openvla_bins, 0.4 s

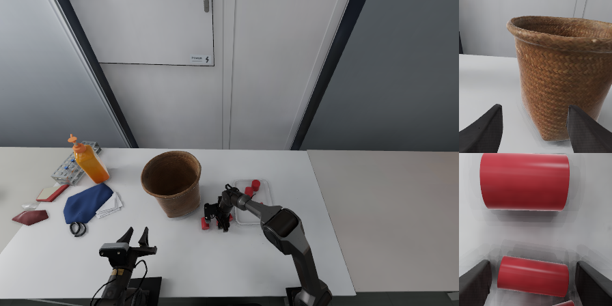R -49 321 900, -24 68 70, -19 -73 65, 70. L -323 276 665, -1 -62 78, 100 -1 0, 53. Camera 897, 3 -68 -73

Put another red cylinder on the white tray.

127 128 128 128 128 129 169 128 128 128 128 128 128 137
